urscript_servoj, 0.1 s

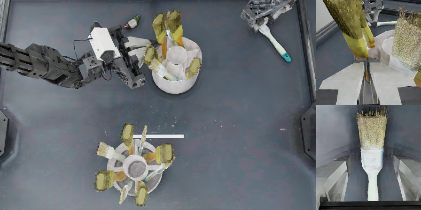R joints -64 22 19 -2 57 -3, 320 -305 18, -14 -9 -99, 53 -85 0, 47. L joints 23 25 40 0 -58 0, 204 3 110, 41 -90 -12, -91 -41 1, 0. Camera -148 -4 822, 28 0 -96, -1 -100 0
servoj([-1.1236, 0.3760, 0.3354, -0.0361, 0.9963, -0.0472]) # right
rq_move(63) # right
servoj([0.4046, 0.4298, 0.6964, 0.0062, -1.0068, -0.0064]) # left
rq_move(255) # left

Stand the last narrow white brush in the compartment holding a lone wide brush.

servoj([-1.1213, 0.3922, 0.3308, -0.0368, 0.9814, -0.0438]) # right
servoj([0.4012, 0.4519, 0.7226, 0.0101, -0.9726, -0.0002]) # left
